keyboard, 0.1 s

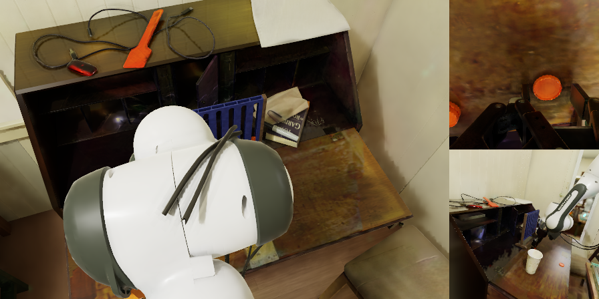R -73 889 502, -4 97 24, -98 0 -18, 47. Camera 908, 0 81 59, 100 0 0

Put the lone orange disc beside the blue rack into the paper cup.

> s1 x41
